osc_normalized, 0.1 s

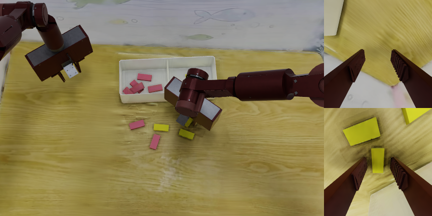R 458 -84 18, 0 0 -100, 58 81 0, 40. L 552 272 112, 0 1 -100, -59 80 0, 45. Camera 67 -14 1143, 35 1 -94, 3 -100 0

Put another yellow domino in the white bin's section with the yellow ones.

[0.002, -0.002, -0.008, 0.000, 0.000, 0.000, 0.27, 0.000, 0.000, 0.000, 0.000, 0.000, 0.000, 0.02]
